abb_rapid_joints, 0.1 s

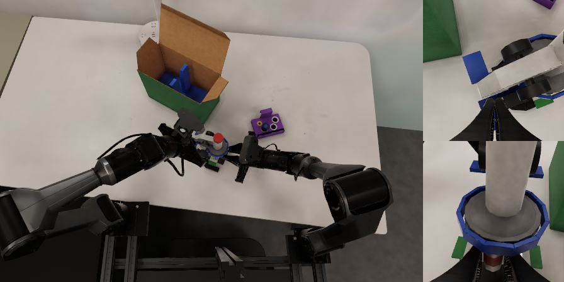R joints 16 100 -29 -67 -58 22, 227 -12 89, 16 90 -40, 98 -18 -1, 17. L joints -48 72 -45 12 40 -19, 230 85 149, 43 -31 -85, -59 -81 0, 0. Camera -23 2 878, 34 4 -94, 12 -99 0
T_ROB_R: MoveAbsJ [16.4,100.0,-28.8,-66.9,-57.7,21.9], vmax, fine, tool0;
T_ROB_R: g_MoveTo 17.2;
T_ROB_L: MoveAbsJ [-48.0,72.3,-45.3,11.9,40.3,-19.1], vmax, fine, tool0;
T_ROB_L: g_MoveTo 0.0;

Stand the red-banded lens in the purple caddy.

T_ROB_R: MoveAbsJ [16.3,99.8,-29.0,-67.3,-57.5,22.3], vmax, fine, tool0;
T_ROB_R: g_MoveTo 30.5;
